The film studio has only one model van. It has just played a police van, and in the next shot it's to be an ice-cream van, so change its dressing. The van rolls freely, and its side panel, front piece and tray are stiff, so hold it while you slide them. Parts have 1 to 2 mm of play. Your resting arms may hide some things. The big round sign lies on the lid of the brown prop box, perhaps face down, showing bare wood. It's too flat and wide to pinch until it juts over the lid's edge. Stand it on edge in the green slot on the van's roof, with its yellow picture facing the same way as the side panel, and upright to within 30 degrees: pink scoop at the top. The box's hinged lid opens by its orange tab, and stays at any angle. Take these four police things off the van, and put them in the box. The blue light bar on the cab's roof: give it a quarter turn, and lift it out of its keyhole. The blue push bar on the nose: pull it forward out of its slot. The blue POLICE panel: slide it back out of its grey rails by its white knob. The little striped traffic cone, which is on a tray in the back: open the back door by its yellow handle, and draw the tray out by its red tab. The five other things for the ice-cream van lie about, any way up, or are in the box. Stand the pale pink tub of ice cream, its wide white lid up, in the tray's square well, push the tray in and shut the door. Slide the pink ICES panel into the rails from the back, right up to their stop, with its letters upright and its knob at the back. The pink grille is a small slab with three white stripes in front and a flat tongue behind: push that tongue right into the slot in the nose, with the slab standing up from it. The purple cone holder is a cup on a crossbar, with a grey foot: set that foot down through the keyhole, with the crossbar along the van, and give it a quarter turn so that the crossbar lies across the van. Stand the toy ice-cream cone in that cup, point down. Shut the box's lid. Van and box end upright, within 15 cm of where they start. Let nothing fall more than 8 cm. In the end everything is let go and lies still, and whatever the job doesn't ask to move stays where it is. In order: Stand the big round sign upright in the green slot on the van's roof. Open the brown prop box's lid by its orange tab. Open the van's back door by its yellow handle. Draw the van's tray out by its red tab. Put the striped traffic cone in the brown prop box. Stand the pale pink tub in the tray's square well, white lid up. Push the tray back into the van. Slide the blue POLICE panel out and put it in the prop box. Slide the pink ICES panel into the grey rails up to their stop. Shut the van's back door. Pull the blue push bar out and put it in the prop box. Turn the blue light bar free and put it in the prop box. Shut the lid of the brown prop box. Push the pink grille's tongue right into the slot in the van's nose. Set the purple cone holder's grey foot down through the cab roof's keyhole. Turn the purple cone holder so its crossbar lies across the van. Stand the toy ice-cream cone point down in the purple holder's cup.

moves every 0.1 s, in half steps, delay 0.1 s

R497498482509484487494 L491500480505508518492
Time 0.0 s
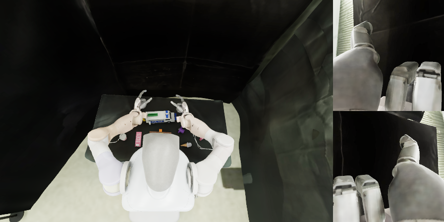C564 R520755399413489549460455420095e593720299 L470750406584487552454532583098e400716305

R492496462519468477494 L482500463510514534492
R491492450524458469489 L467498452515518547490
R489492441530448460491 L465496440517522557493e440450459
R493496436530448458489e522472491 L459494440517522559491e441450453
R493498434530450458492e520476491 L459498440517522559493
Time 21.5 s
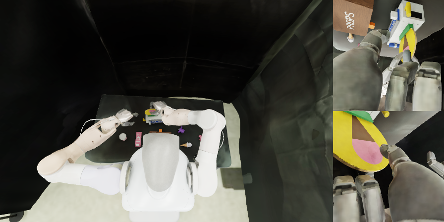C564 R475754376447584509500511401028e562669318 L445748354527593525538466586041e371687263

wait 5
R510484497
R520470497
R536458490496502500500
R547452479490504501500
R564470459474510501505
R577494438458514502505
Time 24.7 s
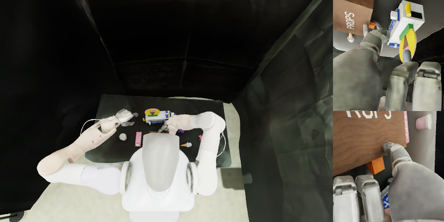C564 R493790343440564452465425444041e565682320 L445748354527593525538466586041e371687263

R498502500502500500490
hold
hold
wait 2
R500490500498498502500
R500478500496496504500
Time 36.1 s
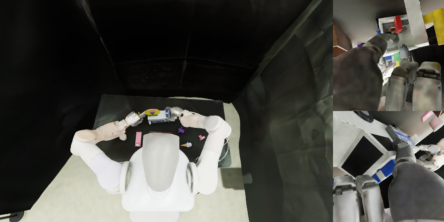C564 R507784378440580496508501400073e576691318 L456783372550574544540435564010e388703298

L470500536
L468502546e506528498
L481502551e512536499
L489504553
L505500554
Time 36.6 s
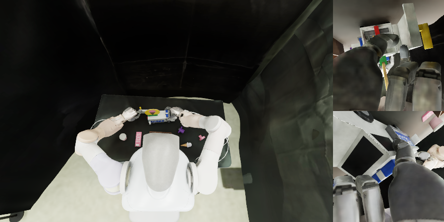C564 R507784378440580496508501400073e576691318 L449783384550574544540435564010e390707300

L515500549
L516500533
L513502519e512522501
L506502508e504518496
hold
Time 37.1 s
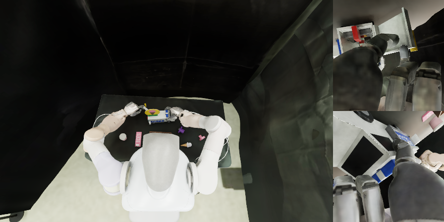C564 R507784378440580496508501400073e576691318 L451782393550574545540435564010e397712304

hold
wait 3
L489498487498500498500
L477494473496498496500
L492478466477480481500
L514464461458466468500
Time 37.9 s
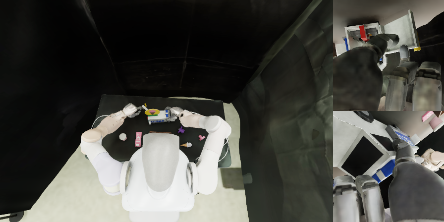C564 R507784378440580496508501400073e576691318 L449781389552574542535437569010e393711301

L520478461456466464506
L520496461456464464506e474504463
L522526459456464464507e487518473
L522546459456464464506
L520544467464474472506
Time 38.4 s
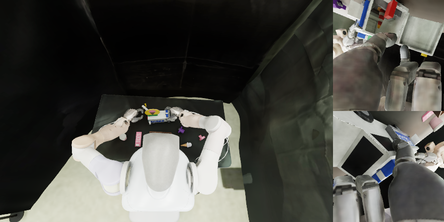C564 R507784378440580496508501400073e576691318 L455782378565570531488469594016e385710292

L515536477475482479500
L507518490487490491500
L502504498
hold
hold
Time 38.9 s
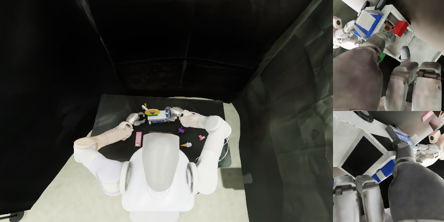C564 R507784378440580496508501400073e576691318 L457788374569566528475486596020e386714291

L512512505
L524524509502498502500
L530526508
L528524509
L520516507
L512510503
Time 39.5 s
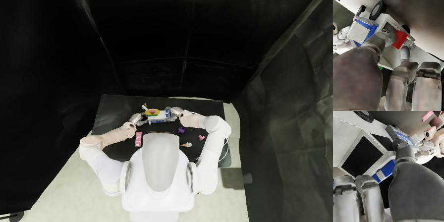C564 R507784378440580496508501400073e576691318 L463793376568567529474485595020e391718295

L504504502500500498479
L504500500500500498479
L502500500500500500493
L500500500500500500493
L500500500500500500493
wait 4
L488500499
L476500497
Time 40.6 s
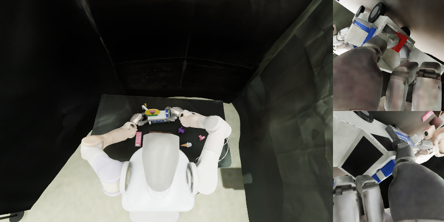C564 R507784378440580496508501400073e576691318 L464794377569566529474485595010e391719295

L462500496
L454500496
L450500497
L452500497
L452500497
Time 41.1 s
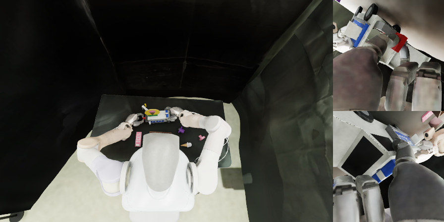C564 R507784378440580496508501400073e576691318 L453794375569566529474485595010e388717291

L452500497
L452500495
L452500495
L462500496
L472500497
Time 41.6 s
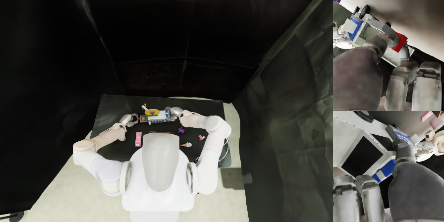C564 R507784378440580496508501400073e576691318 L441794374569566529474485595010e384715288

L484500499
L494500500
hold
hold
L498500500500500500515
L498500500500500500515
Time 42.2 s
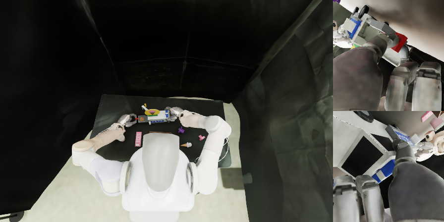C564 R507784378440580496508501400073e576691318 L439794374569566529474485595010e384715287

L498500500500498500510
hold
hold
hold
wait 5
L482500495
